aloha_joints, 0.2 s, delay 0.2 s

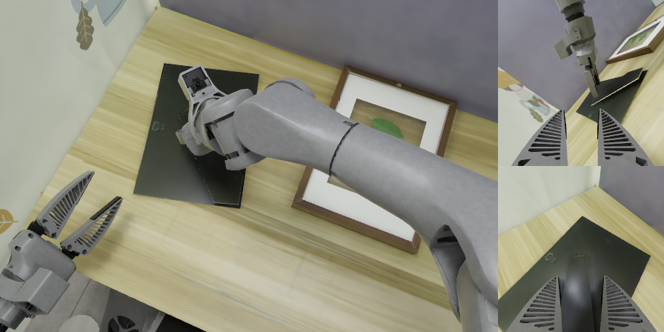R joints 16 -26 -103 -102 111 -41 -32, 505 120 52, 31 39 -87, 80 -60 1, 74. L joints 147 7 -4 -135 45 -19 16, 301 203 114, 98 -12 -14, -19 -66 -73, 59. Camera 190 -117 831, 33 14 -93, 40 -92 0
[2.564, 0.125, -0.072, -2.350, 0.792, -0.332, 0.272, 0.49, 0.278, -0.458, -1.796, -1.773, 1.932, -0.718, -0.554, 0.62]

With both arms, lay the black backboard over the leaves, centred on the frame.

[2.532, 0.160, -0.093, -2.267, 1.097, -0.333, 0.411, 0.40, 0.243, -0.442, -1.771, -1.757, 1.922, -0.722, -0.570, 0.63]
